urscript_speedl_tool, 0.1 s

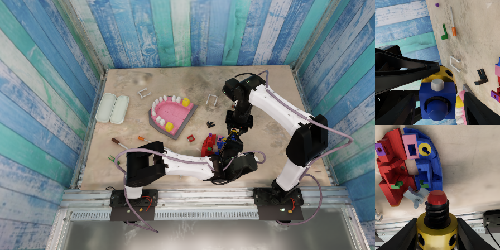R 179 768 405, -9 97 -21, 97 4 -25, 36. L 167 768 381, 22 32 92, -24 93 -27, 47. Camera 924, -2 86 50, 100 2 0

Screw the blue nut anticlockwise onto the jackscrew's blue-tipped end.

speedl(in_tool([-0.001, -0.005, 0.002, 0.01, 0.08, 0.09]), a=5) # right
rq_move(255) # right
speedl(in_tool([0.000, -0.001, 0.003, 0.00, 0.03, 0.03]), a=5) # left
rq_move(119) # left
